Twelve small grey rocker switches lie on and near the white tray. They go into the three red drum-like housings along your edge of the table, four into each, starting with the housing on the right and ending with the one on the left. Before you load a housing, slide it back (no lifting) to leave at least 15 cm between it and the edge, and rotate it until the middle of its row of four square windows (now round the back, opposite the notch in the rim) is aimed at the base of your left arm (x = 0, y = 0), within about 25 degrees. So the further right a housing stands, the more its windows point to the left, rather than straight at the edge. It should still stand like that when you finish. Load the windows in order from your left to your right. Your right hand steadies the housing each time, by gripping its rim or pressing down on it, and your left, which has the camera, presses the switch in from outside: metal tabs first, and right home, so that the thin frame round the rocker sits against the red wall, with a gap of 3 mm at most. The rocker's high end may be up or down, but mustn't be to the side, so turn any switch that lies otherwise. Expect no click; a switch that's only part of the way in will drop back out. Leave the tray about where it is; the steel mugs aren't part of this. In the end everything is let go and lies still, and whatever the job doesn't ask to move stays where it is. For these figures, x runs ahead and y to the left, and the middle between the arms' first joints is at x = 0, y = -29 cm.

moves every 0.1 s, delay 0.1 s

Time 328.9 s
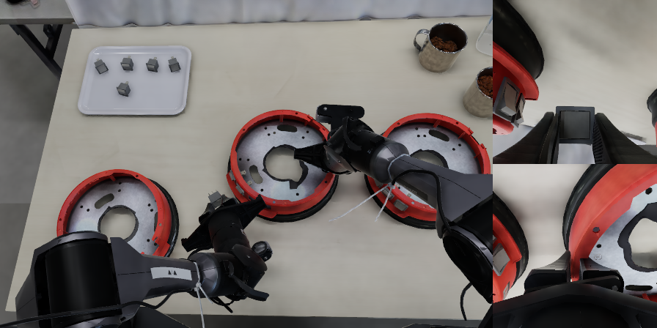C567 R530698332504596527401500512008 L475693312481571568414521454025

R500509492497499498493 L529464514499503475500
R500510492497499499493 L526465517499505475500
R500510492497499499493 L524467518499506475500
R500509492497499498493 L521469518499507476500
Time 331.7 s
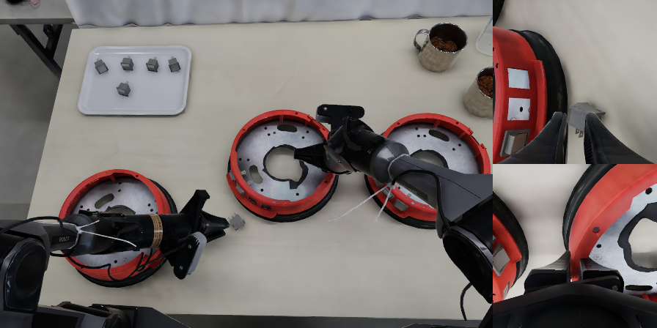C567 R530698332504596527401500512008 L477697299574564519457567440013

R500510491496499499493 L500500500500500500504
R500510492497499498493 L501499501500500499504
R500509492497499498493 L501499501500500499504
R500509492497499498493 L501499501500500499504
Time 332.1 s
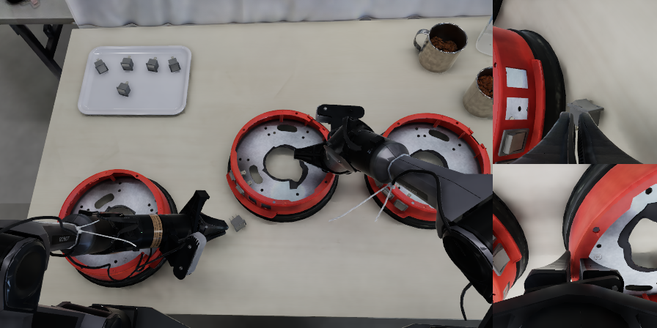C567 R530698332504596527401500512008 L477697299574564519457567440004

R500509492497499499493 L501498501500500499504
R500510492497499499493 L502498501501500499504
R500510491496499498493 L502498501
R500509492497499498493 L502498501
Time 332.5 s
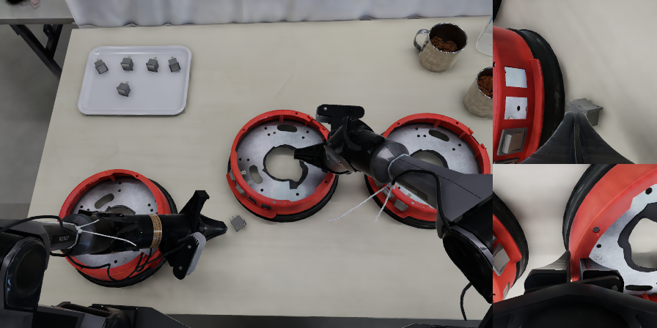C567 R530698332504596527401500512008 L477697299574565519457567440000

R500509492497499499493 L501498501
R500509492497499499493
R500510492497499498493
R500509492497499499493
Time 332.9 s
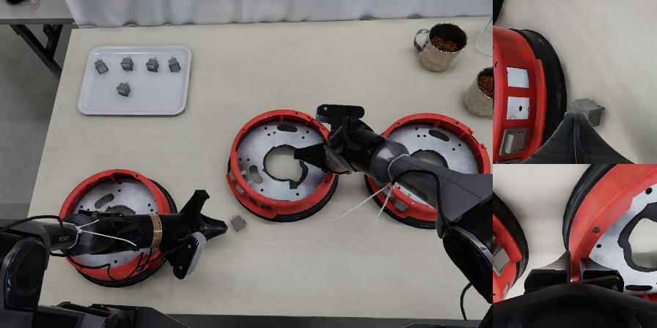C567 R530698332504596527401500512008 L477697299574564519457568440000

R500509492497499499493
R500510492497499498493
R500510492497499498493
R500509492497499499493
R500509492496499499493
R500510491496499498493
R500509492497499498493
R500509492497499498493 L500500508498496502540
R500510491497499499493 L500501515496491503540
R500510492497499499493 L499500528494485504532
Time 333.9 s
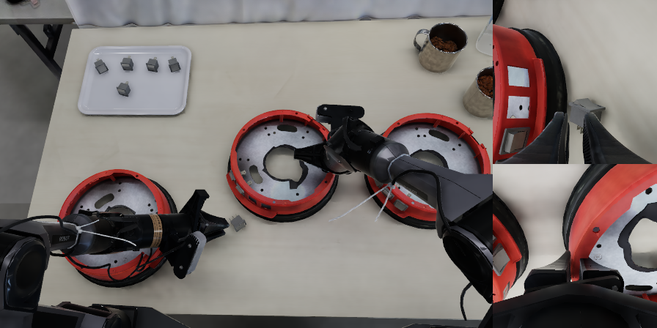C567 R530698332504596527401500512008 L477697300573565520459566437033

R500509492497499498493 L498499537493480505512
R500509492497499498493 L498496542494477504500
R500510491496499499493 L497494543495475504500
R500510491496499499493 L496492542496474503500
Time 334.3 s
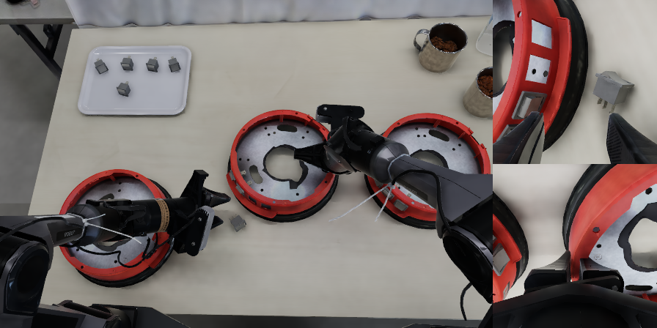C567 R530698332504596527401500512008 L476697312564570531471559424044

R500509492497499498493 L495491542497474502500
R501509492497499498493 L494490539497474501500
R500509492497499498493 L493490538498474501500
R500510492497499499493 L492491533497474501500
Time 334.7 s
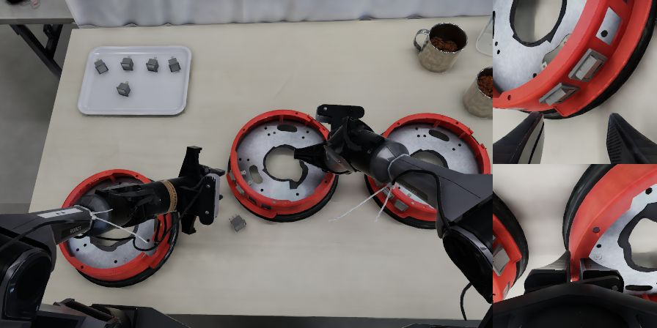C567 R530698332504596527401500512008 L474695324552573544492556417044

R500510492496499499493 L490492530496474501500
R500509492496499498493 L490495524494474500500
R500509492497499498493 L490497519492475500500
R501509492497499498493 L490501512490476501500
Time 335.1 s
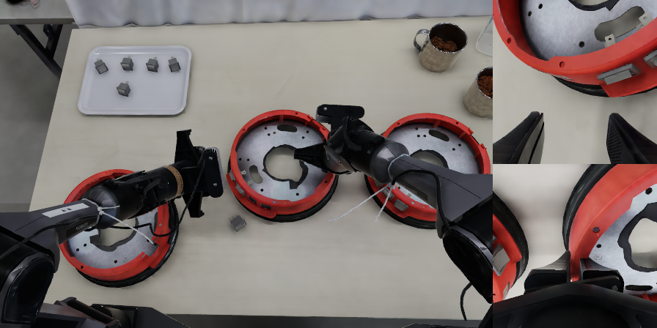C567 R530698332504596527401500512008 L470694332537576553516551416044

R500509492497499499493 L490504507488477501500
R500510491496499499493 L490506504487477501500
R500510492497499498493 L490506502487477501500
R501509492497499498493 L494507496485479502500
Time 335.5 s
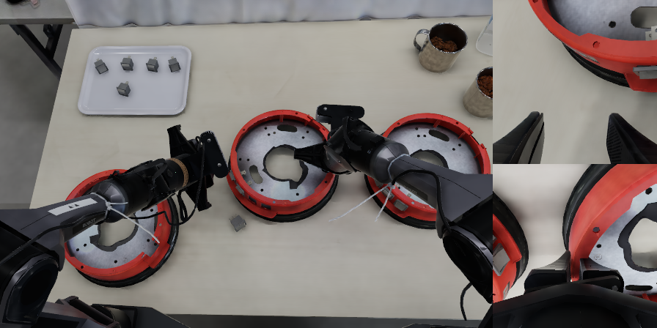C567 R530698332504596527401500512008 L466695334523582552538541417044

R500509492497499498493 L497509490484481502500
R500510492496499499493 L503511482481484501500
R500509492497499499493 L507511477480485501500
R500509492497499498493 L513510472478488501500
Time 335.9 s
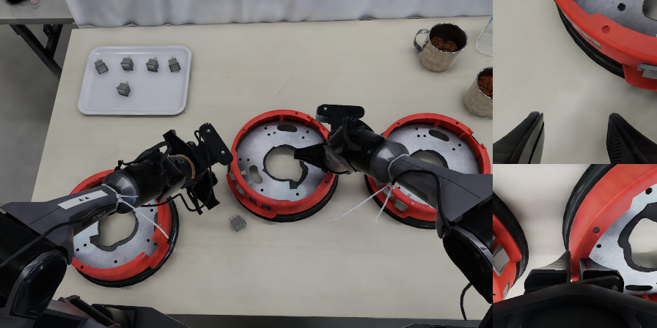C567 R530698332504596527401500512008 L466698330513591539554526420044

R501509492497499498493 L517510468477490501500
R500509492497499499493 L520508464476492500500
R500510492496499499493 L521507464476494501500
R500509492497499498493 L516504473483497501500
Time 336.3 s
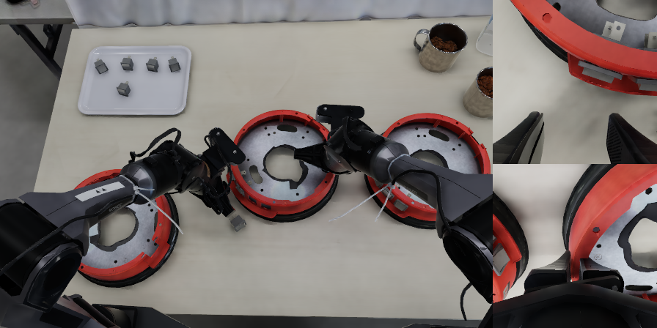C567 R530698332504596527401500512008 L472701319511598517564506423044

R500509492497499498493 L514502476485499501500
R500509492497499498493 L513501479487500502500
R500510491496499499493 L512501480487501502500
R500509492497499499493 L510500481489501502500
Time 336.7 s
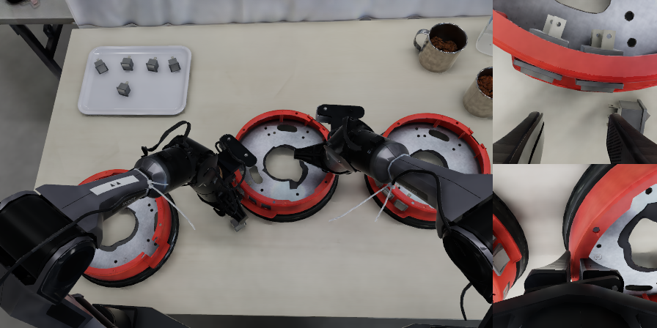C567 R530698332504596527401500512008 L477702313510599503566496425044

R500509492497499498493 L508500484491501502500
R501509492497499498493 L507500487492501502500
R500509492497499499493 L507499489493501502500
R500510492496499499493 L506499489493501502500
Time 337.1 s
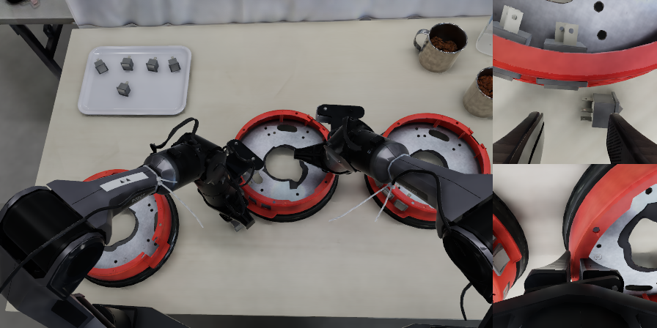C567 R530698332504596527401500512008 L479702310509599495566490426044

R500510492497499498493 L506499489494501502500
R500509492497499498493 L506499489494501501500
R500509492497499498493 L504499491495501501500
R500509492497499499493 L503499494497501501500
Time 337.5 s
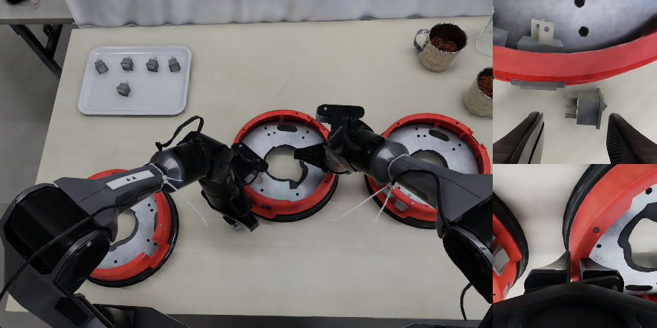C567 R530698332504596527401500512008 L480702307509599490566487426044

R500510492496499499493 L502499496
R500509492497499498493 L502499497
R500509492497499498493 L501499497
R500509492497499498493 L501499497
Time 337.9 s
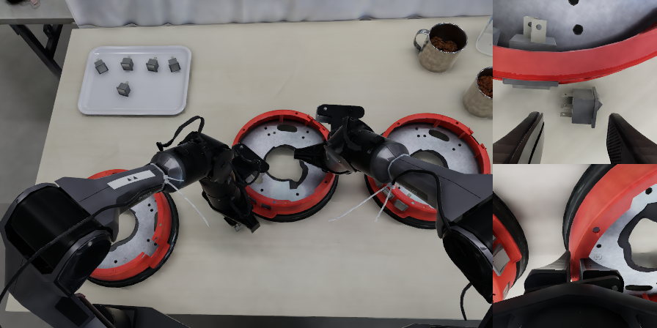C567 R530698332504596527401500512008 L480702307509599490566487426044

R500510491496499499493 L501499498
R500509492497499499493
R500509492497499498493
R500509492497499498493
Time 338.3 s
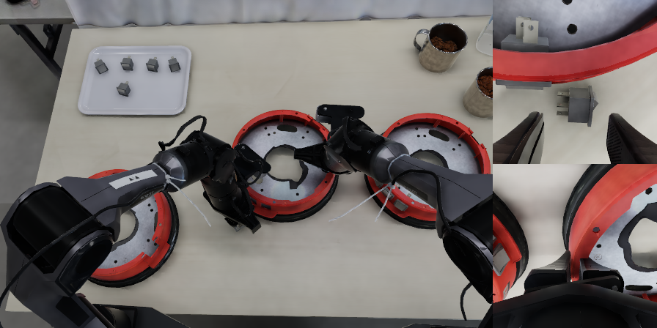C567 R530698332504596527401500512008 L481702306508599489566486426044

R500510491496499499493
R500509492497499499493
R500509492497499498493
R500509492497499498493 L500500498501505501500
R500510492496499499493 L500500497502510502500
R500510492497499499493 L500500495503516504500
R500509492497499498493 L500500495504521506500
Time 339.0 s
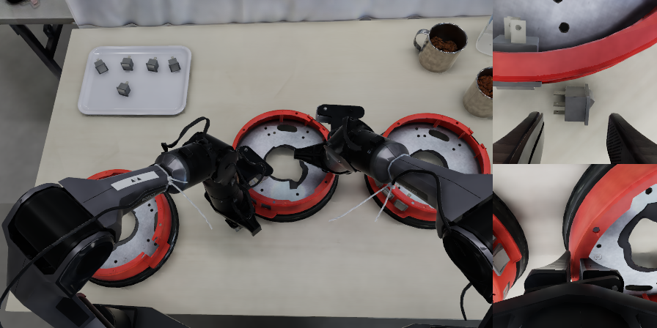C567 R530698332504596527401500512008 L481701305506599489560488421044

R501509492497499498493 L500500495505524506500
R500510492497499499493 L500500495505525507500
R500510492497499499493 L500500496505525507500
R500509492497499498493 L500499496505524507500
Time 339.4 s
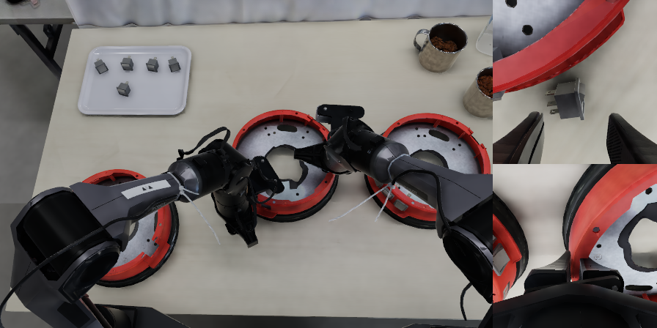C567 R530698332504596527401500512008 L482701303496600494538495407044

R500509492497499498493 L500499496504524507500
R500510492496499499493 L499500497504524507500
R500509492496499499493 L499500497504524508500
R500509492497499498493 L499500498505524508500
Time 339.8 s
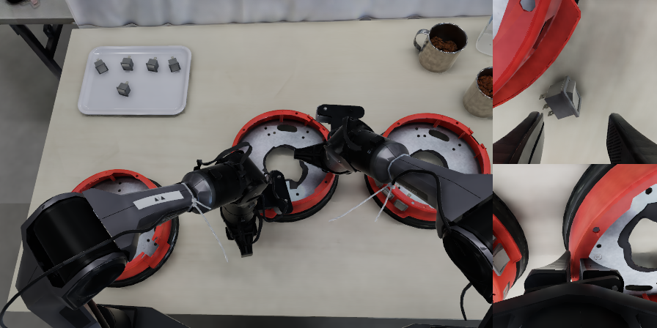C567 R530698332504596527401500512008 L482701302488599500512501401044

R500509492497499498493 L500500498505525508500
R500509492497499498493 L500500499504525509500
R500510492497499499493 L500500499504524509500
R500509492497499499493 L500500499504524509500
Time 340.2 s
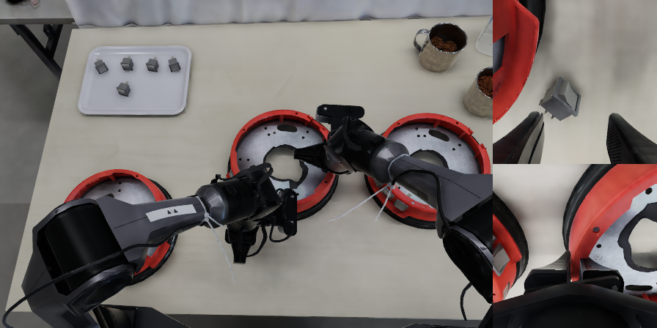C567 R530698332504596527401500512008 L483701301480598508485505401044

R500509492497499498493 L501500499504524509500
R500510492496499498493 L501500499504524510500
R500510491496499499493 L501500500504523510500
R500509491497499499493 L501499500504523510500
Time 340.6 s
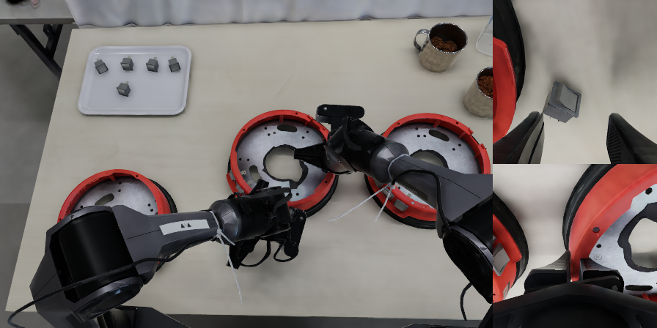C567 R530698332504596527401500512008 L484701300474595518459506409044

R500509492497499498493 L501499500504523511500
R501509492497499498493 L502499500504523511500
R500510492497499499493 L503499501505523511500
R500510492497499499493 L503499501505523511500
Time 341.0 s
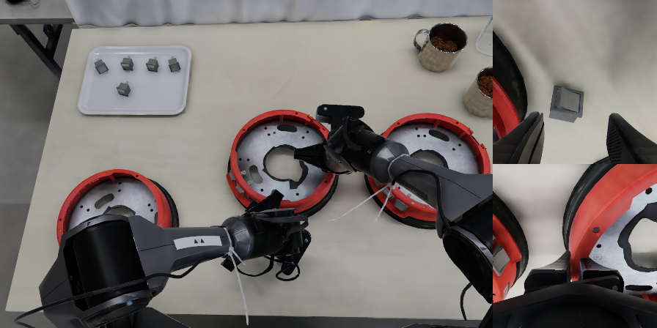C567 R530698332504596527401500512008 L485701299470591529437504422044

R500509492497499498493 L503498501504520510500
R500509492497499498493 L501499501503516509500
R500510491496499499493 L499499501502510506500
R500510491496499499493 L499499502501505503500
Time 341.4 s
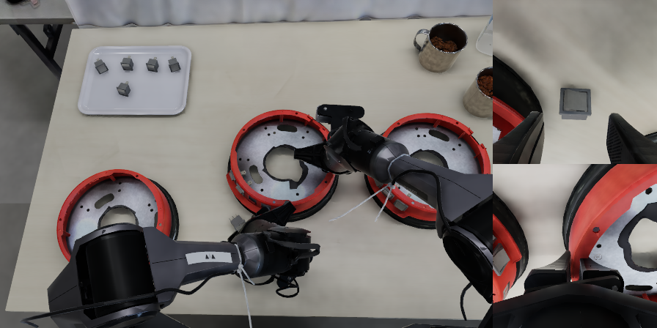C567 R530698332504596527401500512008 L487701299468587538424500436044

R500509492497499498493 L498499502
R501509492497499498493 L497500501
R500510492497499498493 L497500501
R500510492496499499493 L498500502
R500509492496499499493 L498500501
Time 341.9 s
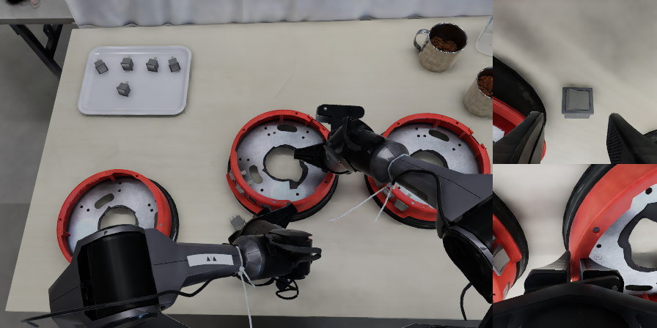C567 R530698332504596527401500512008 L487701300468587538423500437044

R500509492497499498493 L498500501
R500509492497499498493 L498500500
R500509492497499498493 L498500500
R500509492497499499493
R500510492496499499493
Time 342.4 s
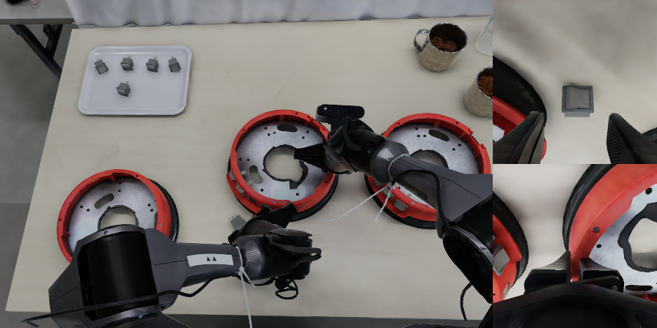C567 R530698332504596527401500512008 L486701300468587539422499437044

R500509492497499498493
R500509492497499498493
R500509492497499498493 L499501500504500503500
R500510492496499499493 L499501501509500505500
R500509492497499499493 L499502500512500507500
R500509492497499498493 L500502500513499507500
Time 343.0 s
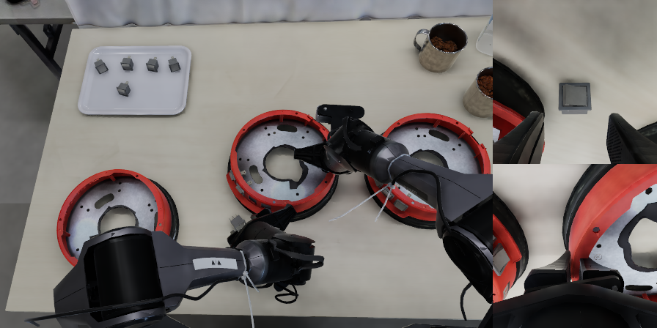C567 R530698332504596527401500512008 L485701300463582545421498438044

R501509492497499498493 L499507503509499504500
R500510492497499499493 L499510505505499501500
R500509492497499499493 L500508505
R500509492496499498493 L500510504
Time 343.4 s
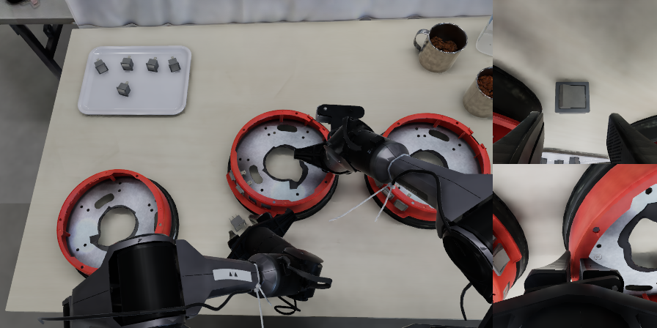C567 R530698332504596527401500512008 L484703301459576551421499438044

R500510491496499498493 L500511504
R500510492497499499493 L500512504
R500509492497499499493 L500512504
R500509492497499499493 L500509503
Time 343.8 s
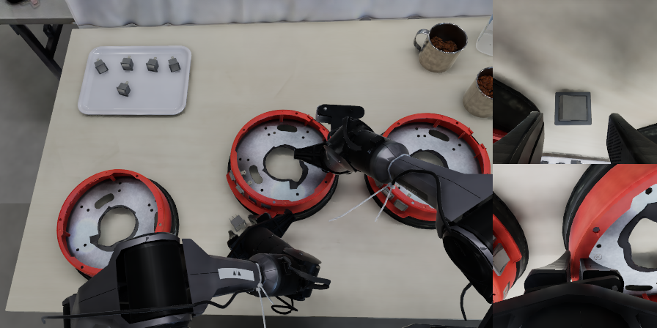C567 R530698332504596527401500512008 L484706302459576551421499439044

R500510492497499498493 L500509502
R500509492497499498493 L500510502
R500509492497499499493 L501509502
R500510492496499499493 L501507501
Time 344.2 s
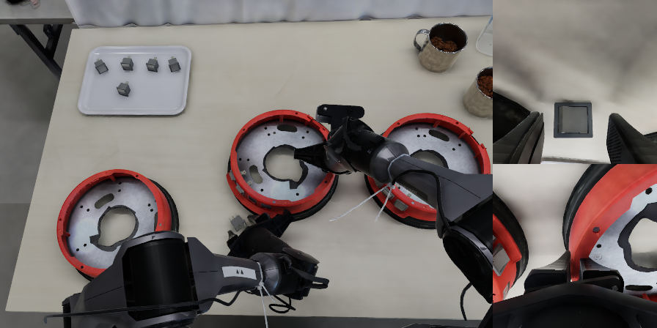C567 R530698332504596527401500512008 L483709302459576551421499439044

R500510492496499498493 L501504501
R500509492497499498493 L501503501
R501509492497499498493 L501503501
R500510492497499499493 L501503500
